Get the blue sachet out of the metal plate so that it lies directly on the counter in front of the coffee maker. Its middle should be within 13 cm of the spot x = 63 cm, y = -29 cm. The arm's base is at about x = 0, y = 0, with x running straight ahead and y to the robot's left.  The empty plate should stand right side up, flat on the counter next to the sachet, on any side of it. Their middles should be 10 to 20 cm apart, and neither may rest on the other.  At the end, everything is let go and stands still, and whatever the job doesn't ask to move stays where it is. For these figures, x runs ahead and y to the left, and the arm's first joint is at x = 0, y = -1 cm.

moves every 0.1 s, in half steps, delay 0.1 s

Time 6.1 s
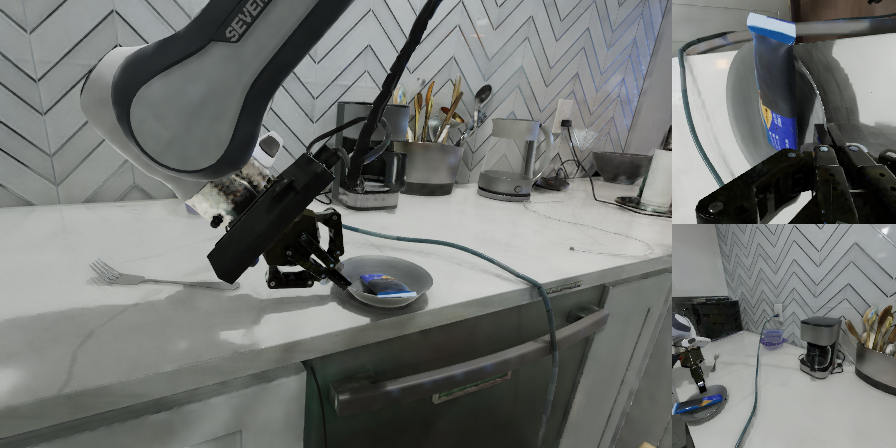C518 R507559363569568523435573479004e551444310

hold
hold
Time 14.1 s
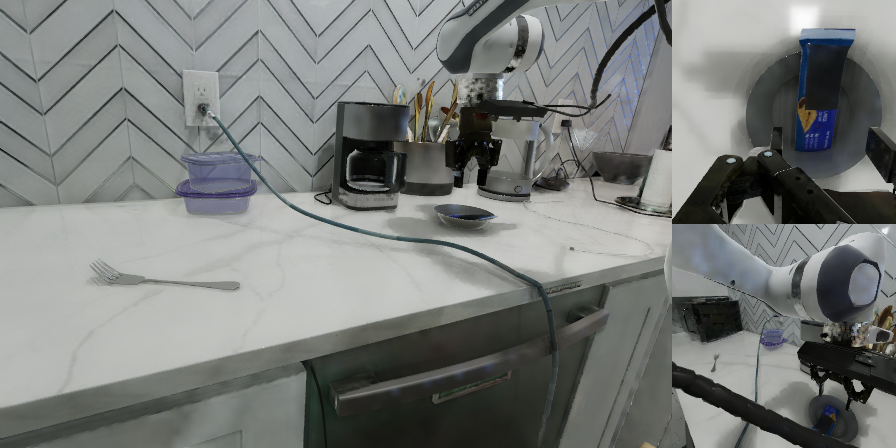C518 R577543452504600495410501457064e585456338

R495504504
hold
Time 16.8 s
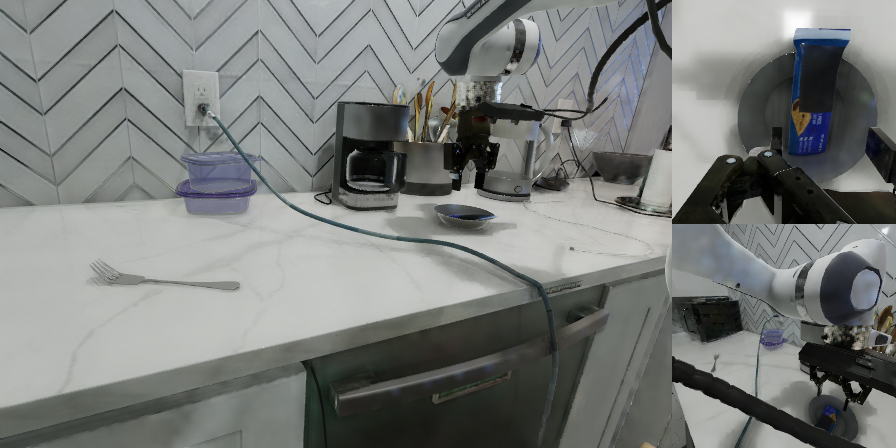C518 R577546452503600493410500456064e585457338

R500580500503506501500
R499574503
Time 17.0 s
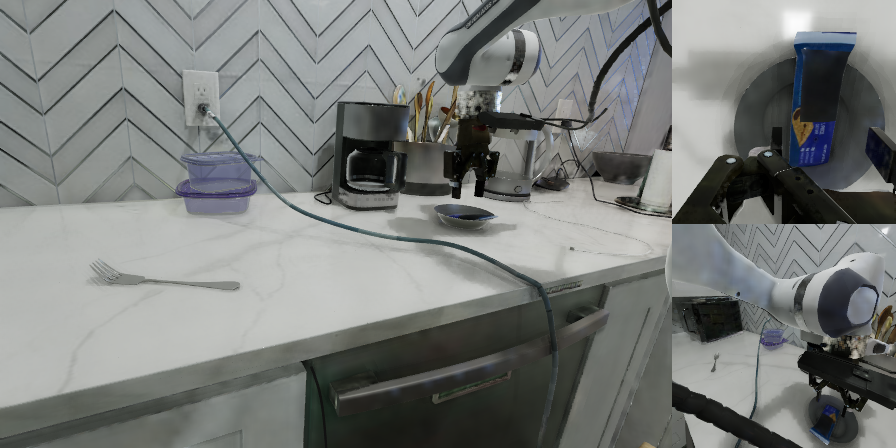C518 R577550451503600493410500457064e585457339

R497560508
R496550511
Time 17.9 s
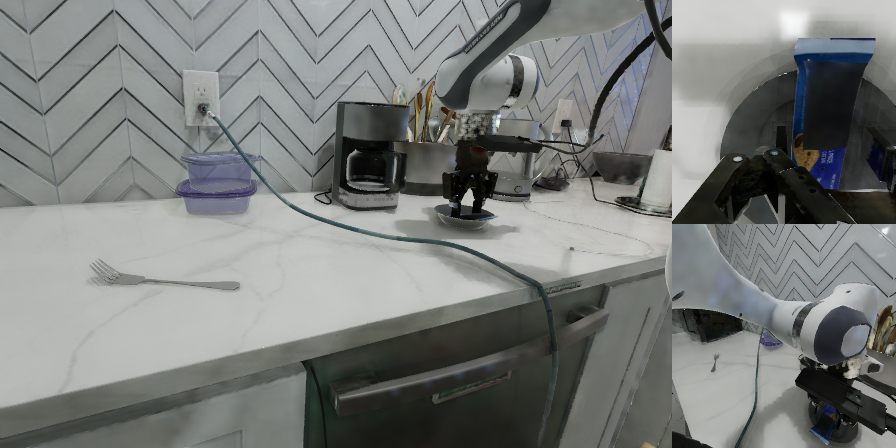C518 R577560450502600493409499458058e586459340

R498508514
R501504511
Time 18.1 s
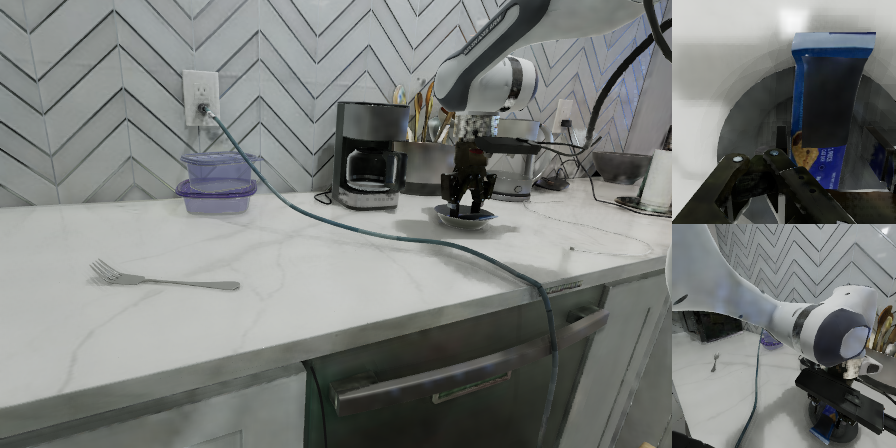C518 R576561450502600493409499459058e586459340

R504500509
R505498506502500499460
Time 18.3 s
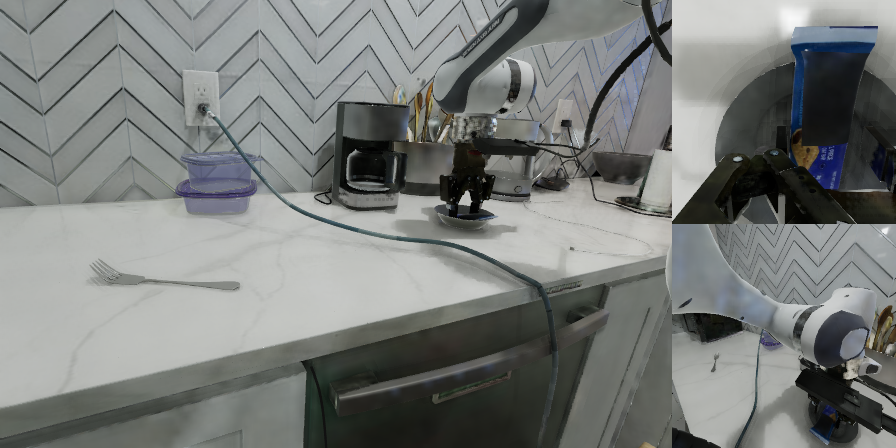C518 R577561451502600493409499459058e586459341

R504496503502500499460
R502498499500500500460
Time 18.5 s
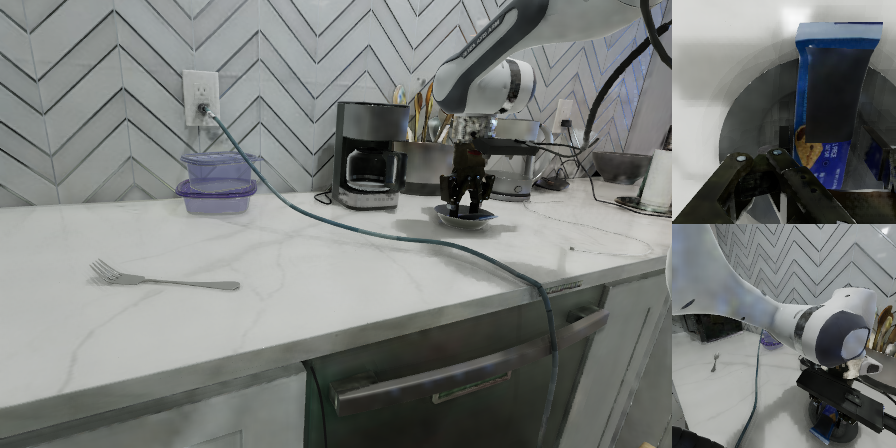C518 R577561452502600494409500459050e586460341

R501498497500500500460
R501500497500500500460
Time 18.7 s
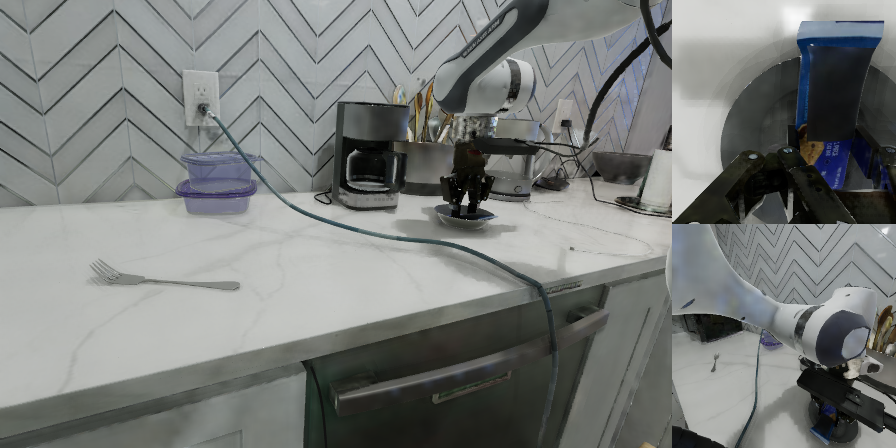C518 R577561452503600494409500459043e586460341

R501498497500500500460
R501500497500500500460
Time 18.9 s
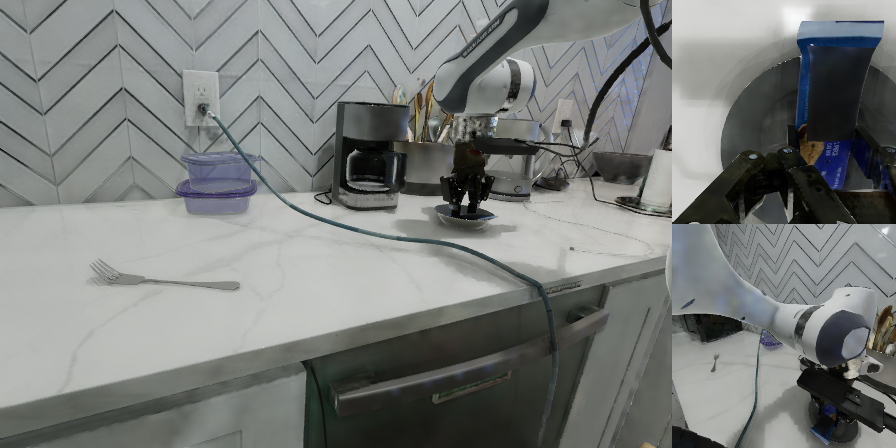C518 R577561452503600494409500459043e586460341

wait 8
R499482498
R499464498
R480432492505500502490
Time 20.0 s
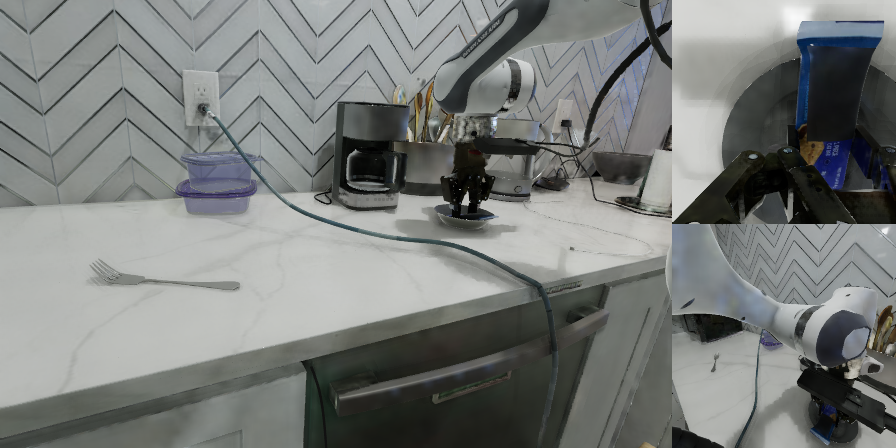C518 R577560452503600494409500459043e586459341

R464404486512500505490
R415412466521500512490
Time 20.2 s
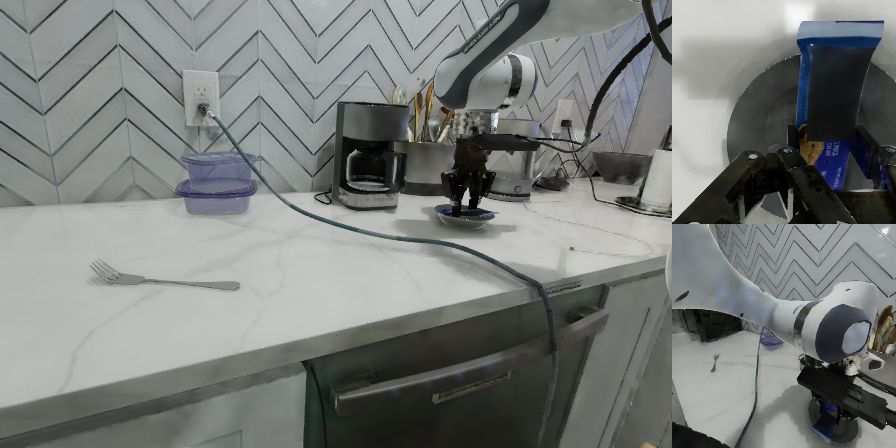C518 R576555453503600497409502459043e585457339

R373432444528500517490
R346472426531500518490
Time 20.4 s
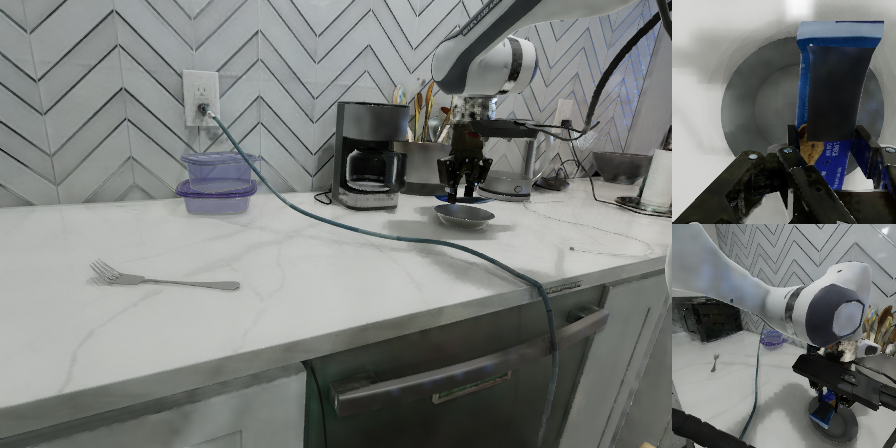C518 R571550453500600502409501458043e584454335

R340500413530502516490
R377542420519502511490
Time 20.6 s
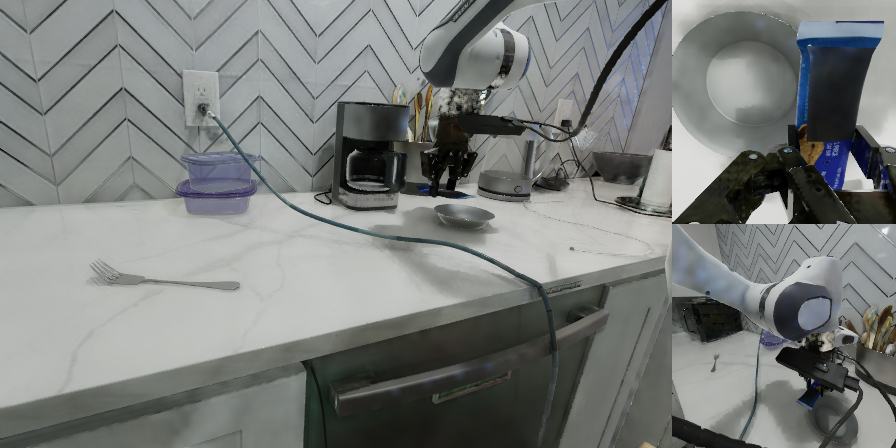C518 R559548450496599511409501458043e581449329

R414572433510504506490
R457576457504504505490
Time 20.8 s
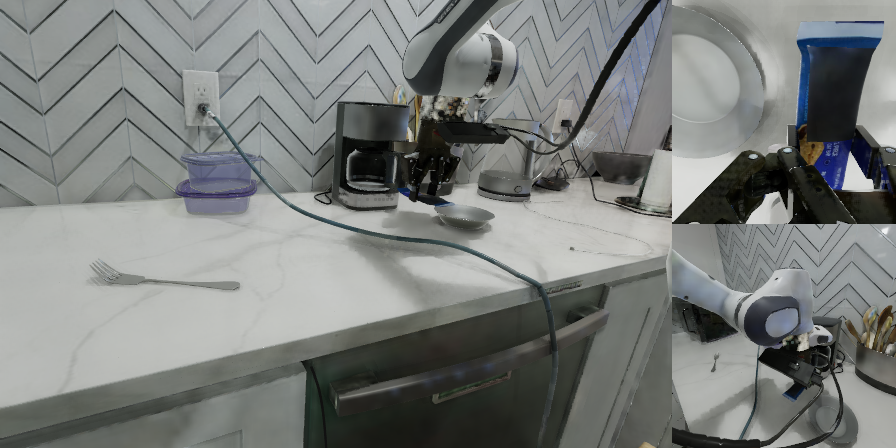C518 R547552444494598517409501458043e578446325

R482568477
R497550493
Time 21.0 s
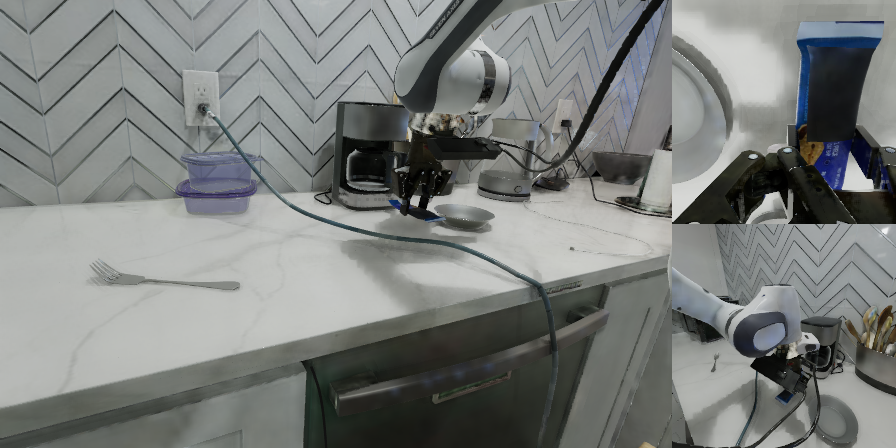C518 R544558441492598517409500458043e577446324

R501538502
R501524506
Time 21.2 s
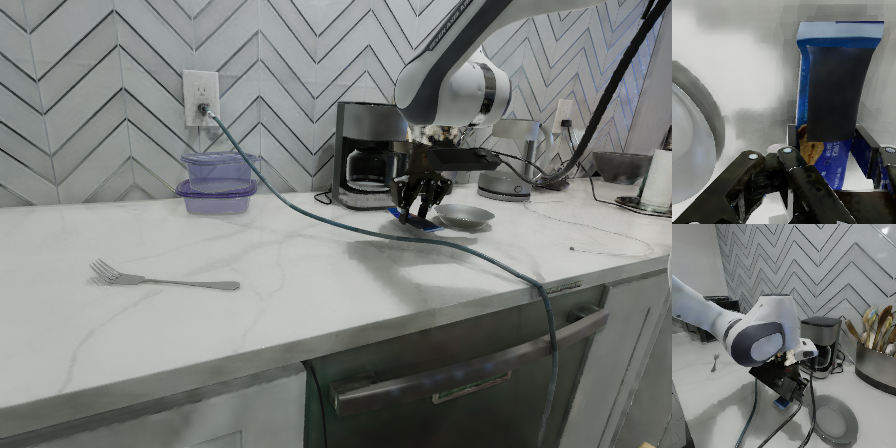C518 R545561440492598517409500459043e577446325

R497514508
R496506506502500499521
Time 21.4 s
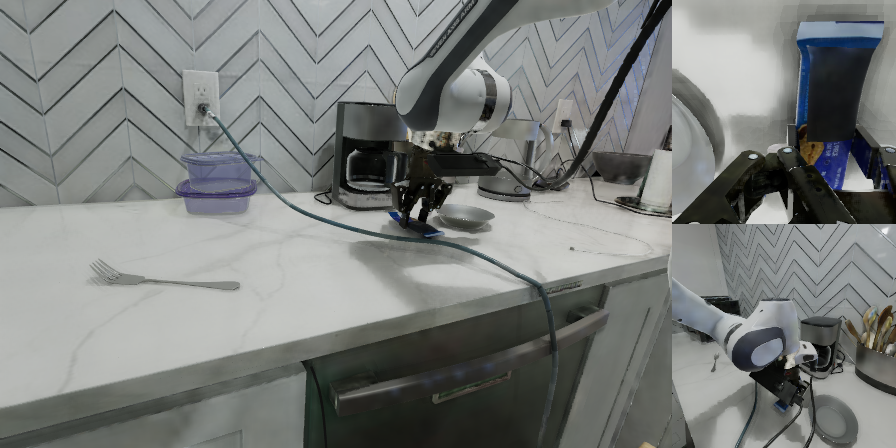C518 R545563440492598517409500459043e577447326

R496502506502500499521
R496500506502500499521
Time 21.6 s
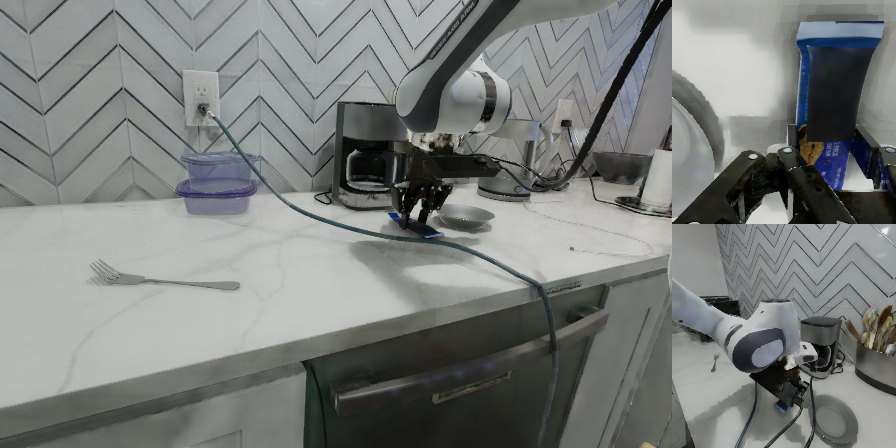C518 R545563440492598517409500459047e578447326

R496502506500500500514
R497502504
